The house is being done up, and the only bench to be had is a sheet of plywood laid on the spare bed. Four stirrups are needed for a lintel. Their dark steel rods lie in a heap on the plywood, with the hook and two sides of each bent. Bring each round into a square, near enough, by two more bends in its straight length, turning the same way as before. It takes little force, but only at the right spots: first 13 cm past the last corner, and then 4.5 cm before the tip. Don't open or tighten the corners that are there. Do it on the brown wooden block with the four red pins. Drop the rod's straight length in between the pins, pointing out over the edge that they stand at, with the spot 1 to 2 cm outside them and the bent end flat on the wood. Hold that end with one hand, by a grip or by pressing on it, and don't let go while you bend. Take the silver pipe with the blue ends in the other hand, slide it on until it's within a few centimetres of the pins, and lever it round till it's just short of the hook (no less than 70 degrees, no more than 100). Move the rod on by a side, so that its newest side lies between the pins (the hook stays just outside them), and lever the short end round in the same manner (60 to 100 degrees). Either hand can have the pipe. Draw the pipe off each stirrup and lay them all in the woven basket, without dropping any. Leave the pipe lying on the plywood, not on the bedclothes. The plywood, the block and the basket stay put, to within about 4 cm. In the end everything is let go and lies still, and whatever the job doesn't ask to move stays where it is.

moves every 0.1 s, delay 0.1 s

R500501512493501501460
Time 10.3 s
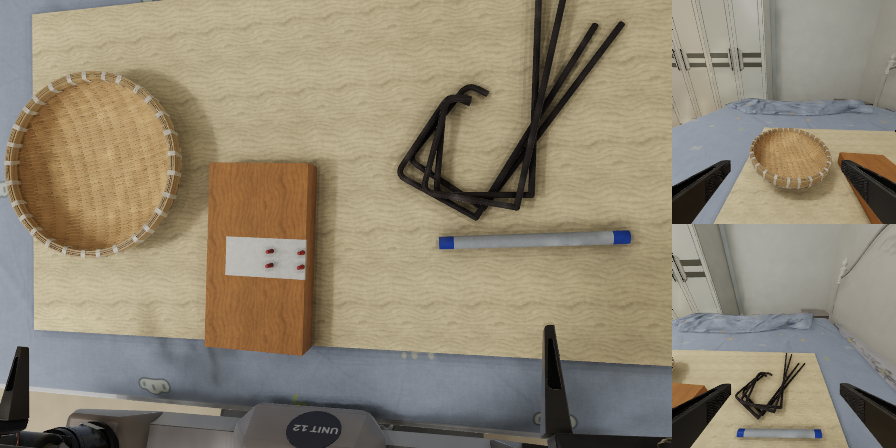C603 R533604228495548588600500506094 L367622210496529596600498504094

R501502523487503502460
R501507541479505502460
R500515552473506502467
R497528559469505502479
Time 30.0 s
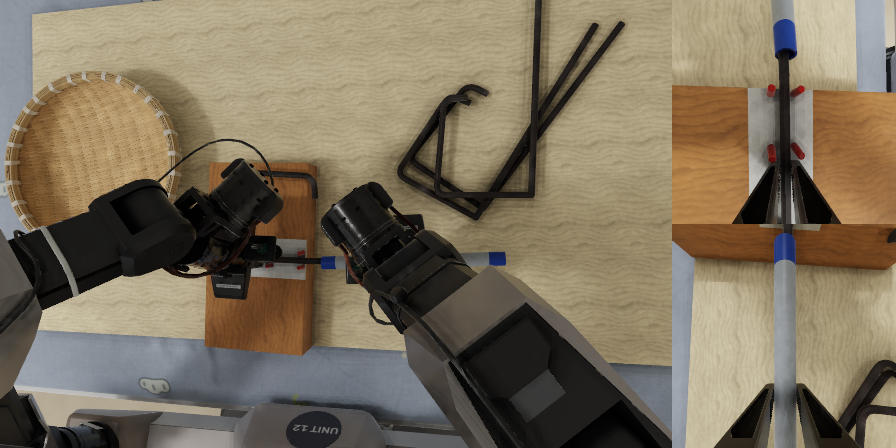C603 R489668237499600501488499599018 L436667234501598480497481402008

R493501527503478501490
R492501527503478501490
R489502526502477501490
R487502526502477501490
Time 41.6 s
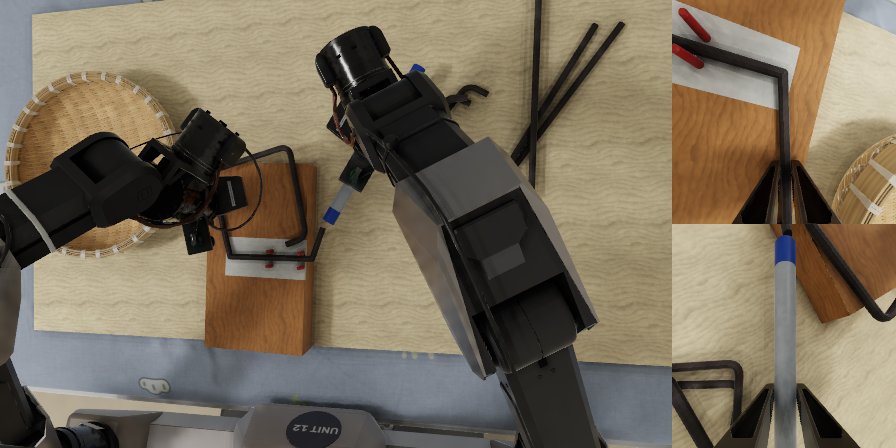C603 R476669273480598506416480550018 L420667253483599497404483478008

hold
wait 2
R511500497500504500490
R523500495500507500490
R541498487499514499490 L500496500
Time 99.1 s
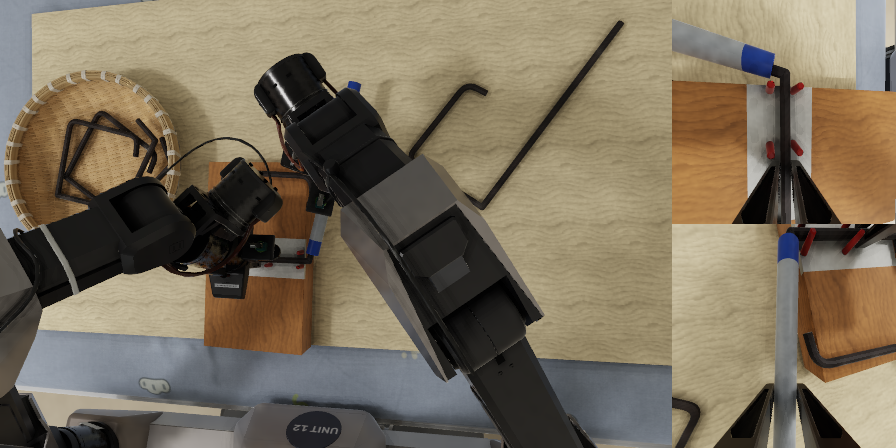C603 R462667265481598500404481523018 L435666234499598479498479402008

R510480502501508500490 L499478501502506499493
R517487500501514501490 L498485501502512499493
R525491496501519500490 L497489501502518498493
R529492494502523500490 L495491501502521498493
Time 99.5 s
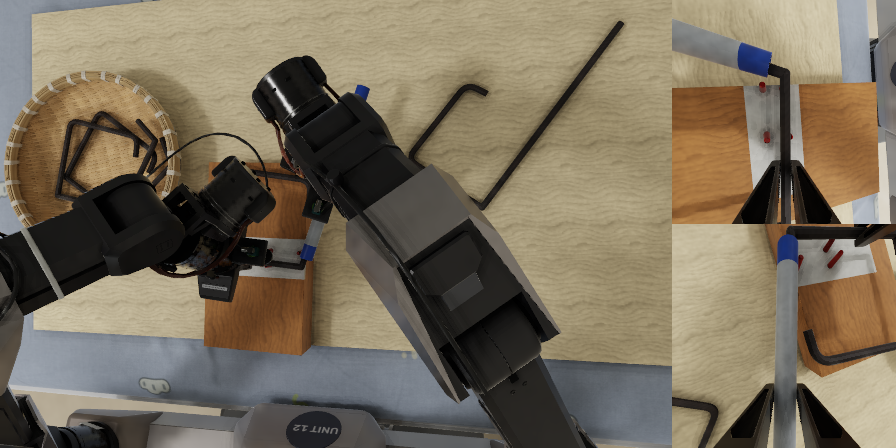C603 R465664262481598502409482536018 L433663234496598480482479404008

R532491492502526500490 L493491502501523498493
R533492488502527500490 L492490504501525498493
R530492485502527500490 L490490508502524498493
R528492484502527501490 L489491510502524498493
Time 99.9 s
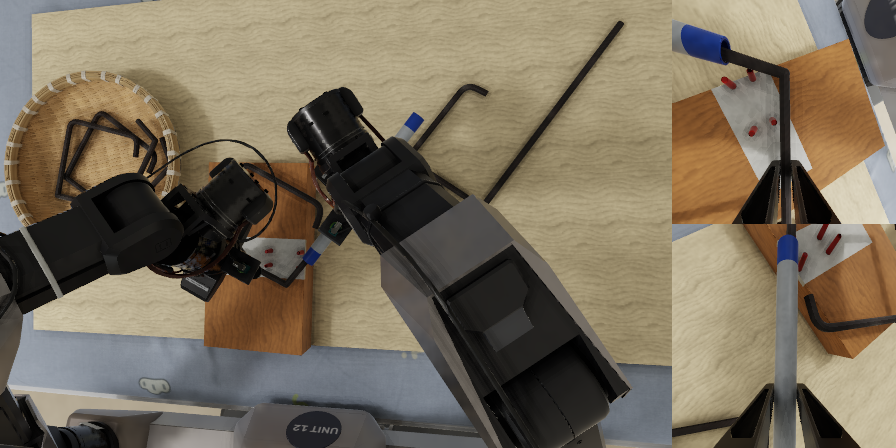C603 R476664256484598509427482565018 L429663235489598481449479417008

R524492481502527501490 L489490514502523498493
R522493480503527500490 L489490516502523498493
R519493478503526500490 L490490520502524498493
R515494475502526500490 L491490523502524497493
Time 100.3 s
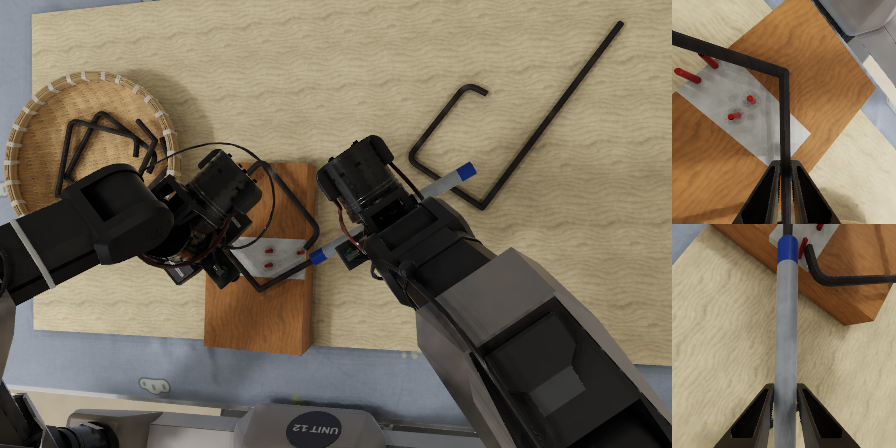C603 R484663249489598514452482586018 L424663239484598485425478438008

R511494476502525500490 L493491525502522497493
R509495476502523501490 L494491526502521498493
R505496480502520501490 L497492525503517498493
R504496483501517500490 L500492523503514497493
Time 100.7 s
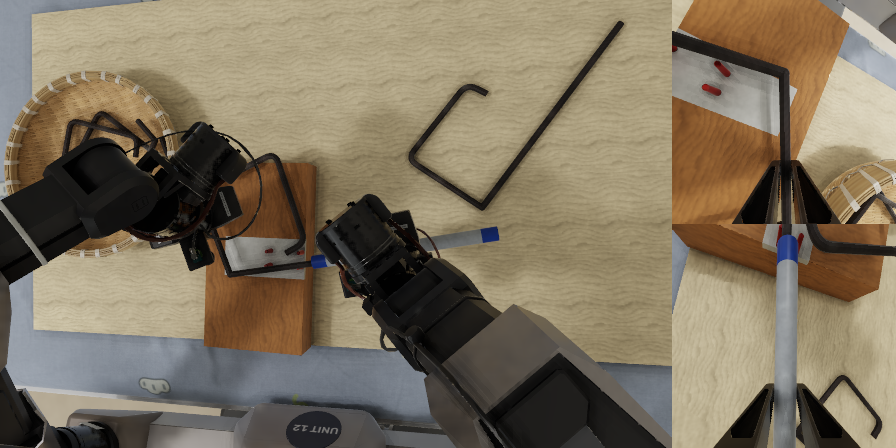C603 R488663237495598519487481597018 L419663249480598491408478469008

R502497489501512500490 L502491517502510497493
R502497493501508500490 L502491513502507498493
R503498498501505500490 L503491509503504498493
R502498502501503500490 L503491505503500498493
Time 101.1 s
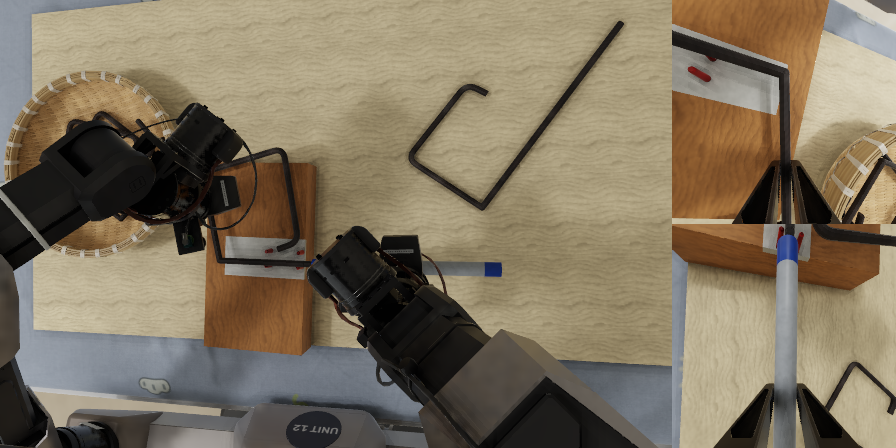C603 R488662233497598519497481598018 L419663253480598493404479480008

R503498504 L504490504503499498493
R502498504 L503490504502500498493
R502498504 L504490504503500497493
R502498504 L504490504503500497493
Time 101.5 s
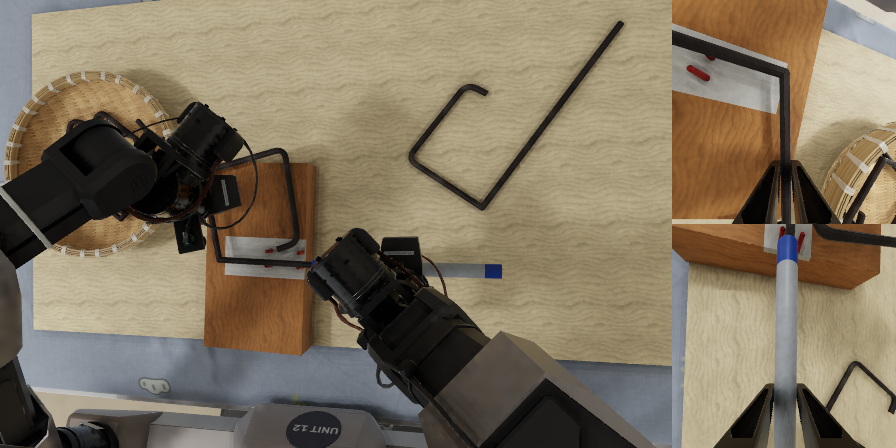C603 R488662233497598519497481598018 L419663253480598493404479480008

R502498503 L502491503
R502499502 L501495502
L501497501
L501498501
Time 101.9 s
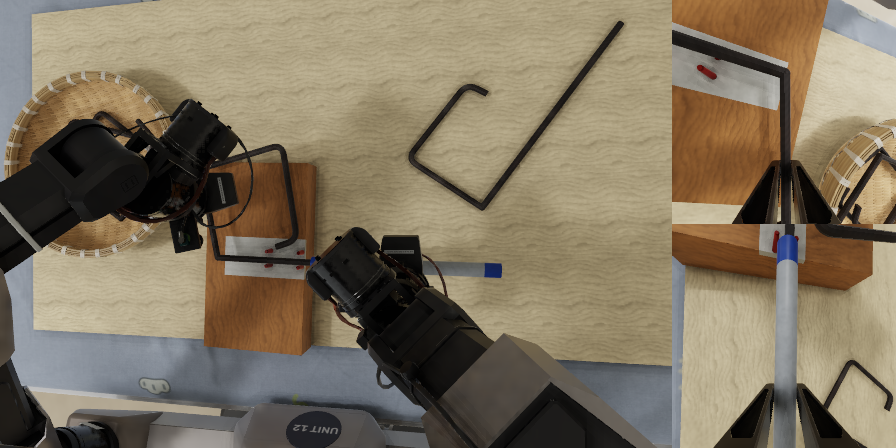C603 R487661233497598520499480598018 L419661254481598495404480479008

hold
hold
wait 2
R500503500500501501490 L501502499501500500493
R500505499 L502505499502499500493
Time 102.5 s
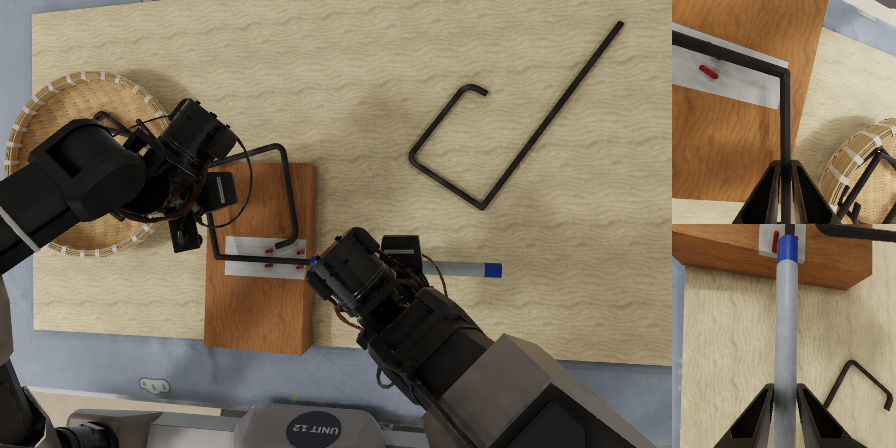C603 R487662233497598521499479598018 L420661254482598495404481479008

R501508499 L501509499
R500510499 L500511499
R500513499 L499513499
R500515499 L498516498
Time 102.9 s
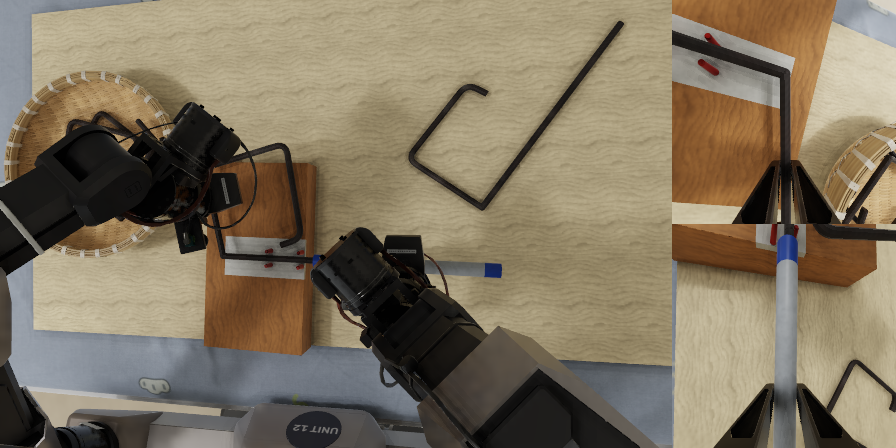C603 R487665233496598521501479598018 L420664254483598497404482478008

R501512499 L498514498
R501509499 L498510498
R500505506500494500490 L498506499
R500502512500488500490 L499504499
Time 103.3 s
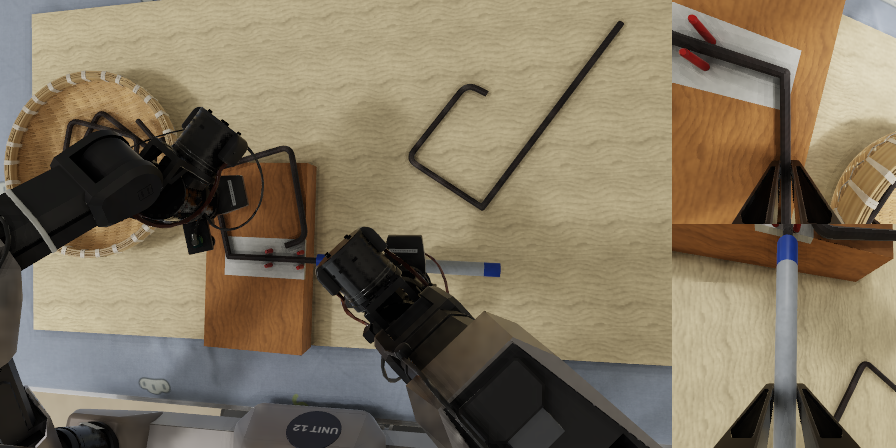C603 R488668234496598521496479598018 L420667253482598497404482479008

R499501521500483500490 L499503500
R497500527500479501490 L499502500
R494500529500477501490 L499502500
R492501528500477500490 L499502500
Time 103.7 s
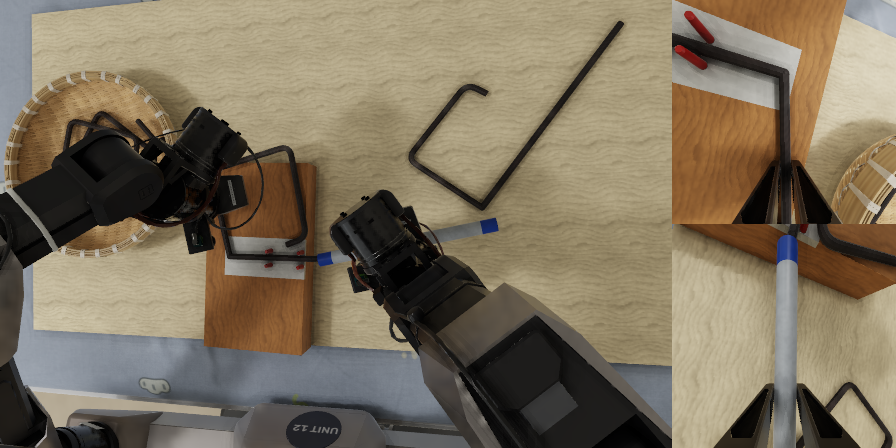C603 R487668244490598519469479593018 L421667254483598496404482477008

R488501527500476500490 L499502499
R486501526500476500490 L499502500
R484501524499476500490 L498501500
R482501523499476500490
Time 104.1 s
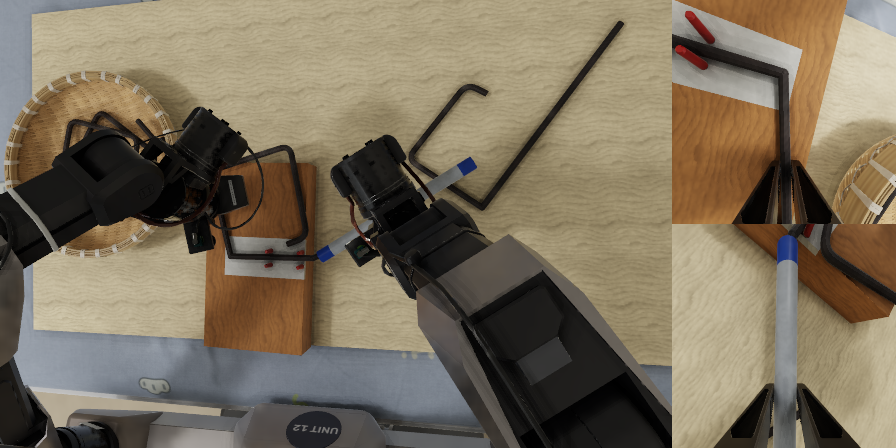C603 R482668254485598514440479577018 L421667254483598496404482478008

R479501521500476501490
R478502520500476501490
R476502518499475500490
R474502516499475500490
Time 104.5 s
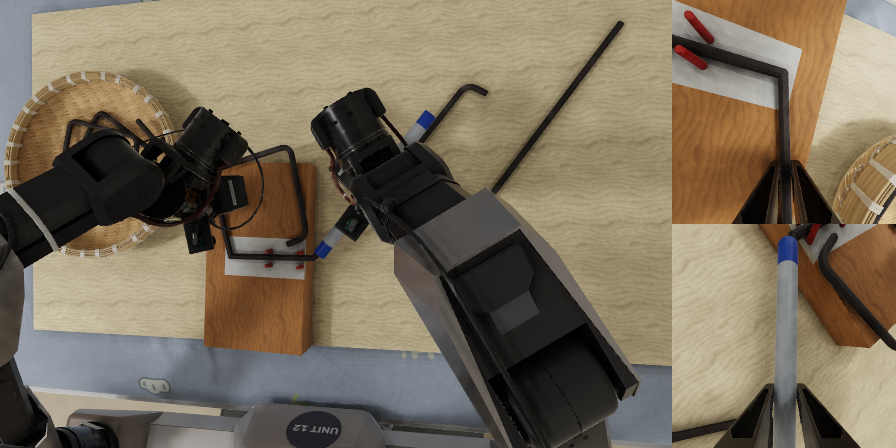C603 R474668262480598507417480552018 L421667254483598496404482478008

R473502513500476500490
R473502511500477501490
R475502507500480501490
R478502505500483500490
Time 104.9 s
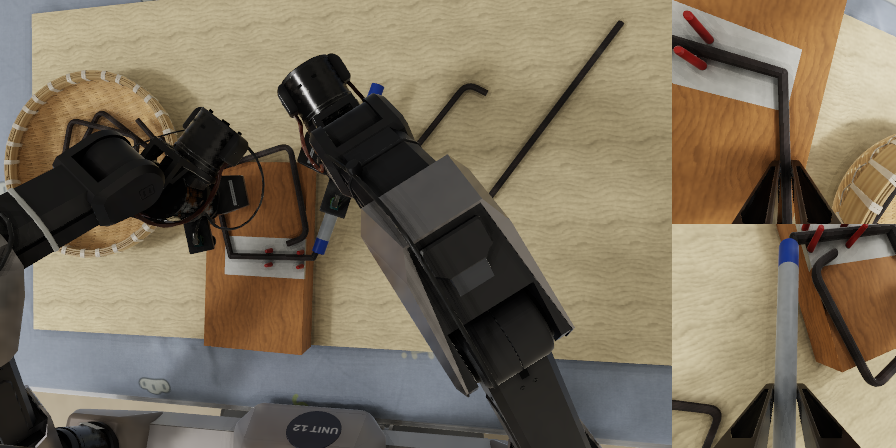C603 R465668266479598501405479525018 L420667254482598497404482478008

R483502502500487500490
R486502501500491501490
R500502501500503501490
R512501503500513501490
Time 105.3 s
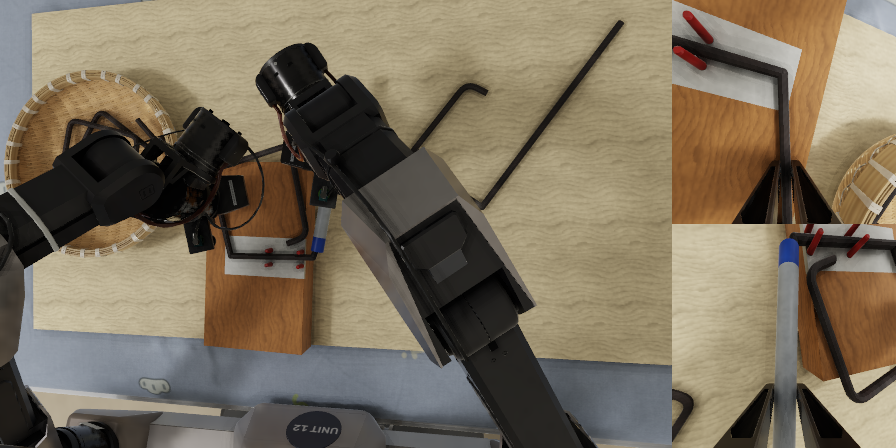C603 R462669267479598498403480516018 L420667254482598497404482479008

R522500510500518500490
R528497516501520500490
R529496518502521501490
R529495515501520501490
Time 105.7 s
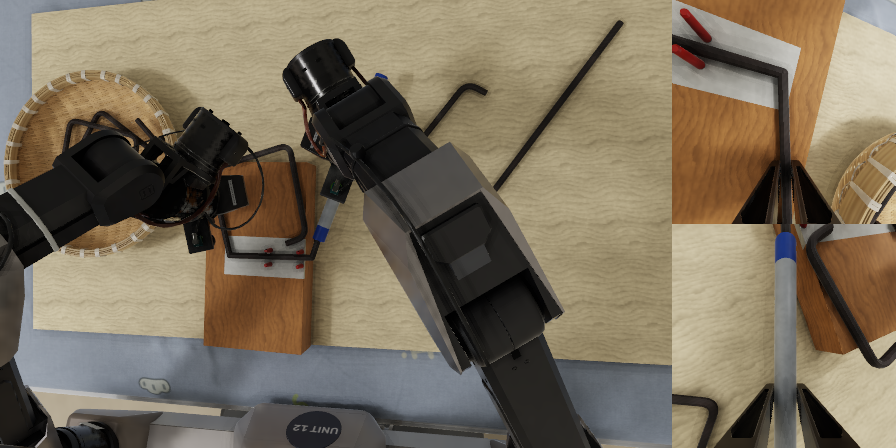C603 R471670271480598504411480542018 L420667254482598497404482479008

R517495508501511500490
R505495505501504500490
R498496502
R497497501
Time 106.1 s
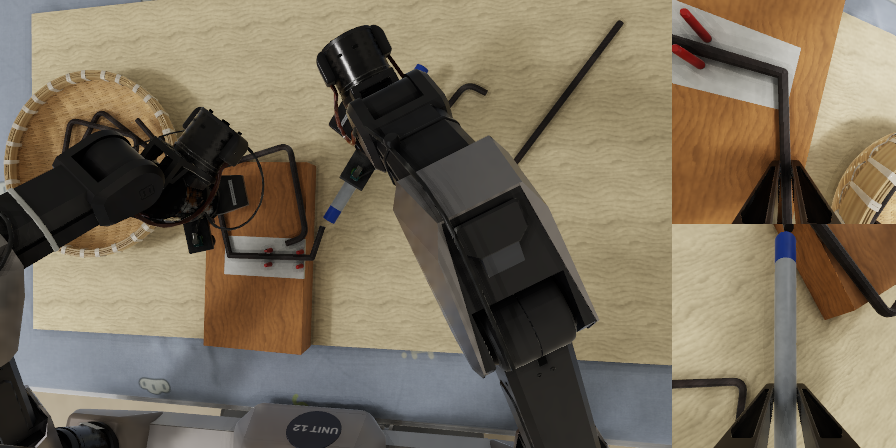C603 R476669274481598507417481552018 L420667254482598497404482479008

R497498499
R497498499
R497498499
R498498500
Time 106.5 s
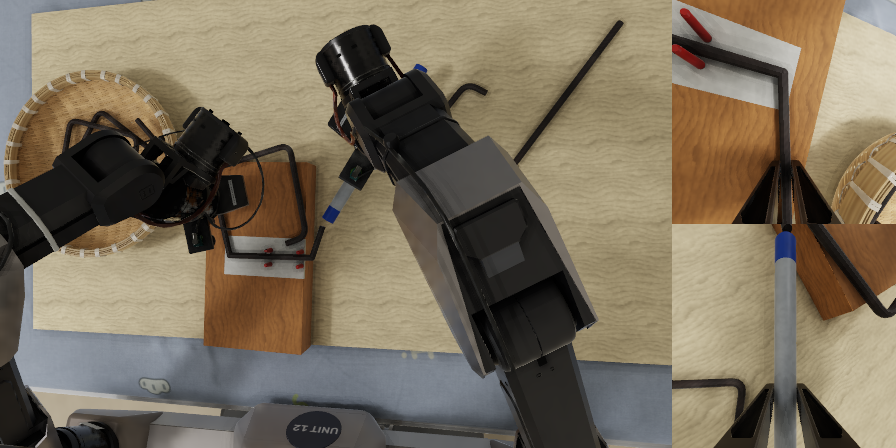C603 R476669274481598506417481552018 L420667254482598497404482479008

R499498501
hold
hold
hold
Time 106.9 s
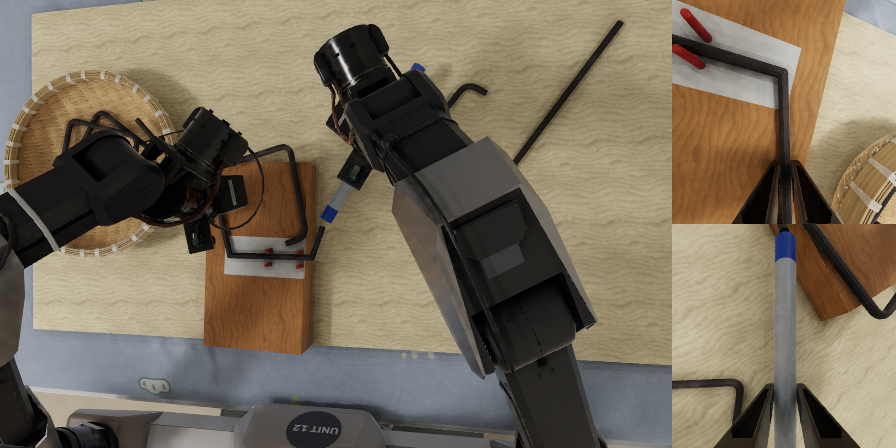C603 R476669274481598507417480551018 L420667254482598497404482479008

hold
R512500497500503500490
R524500494500506500490
R541500486499514499490 L500494500
R555500483499520498490 L500487500
R556500469497524497490 L500474501
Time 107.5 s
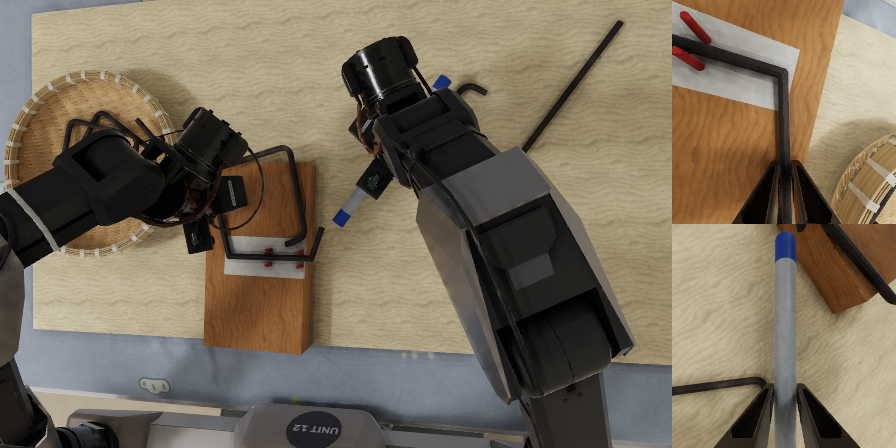C603 R485670270482598508424480562018 L420667253481598496404481479008

R553501460496527496490 L500462503
R550502454495527496490 L488466505502496498492
R550503454494527496490 L474475507502492498492
R551503455494528495490 L453486508502487499492
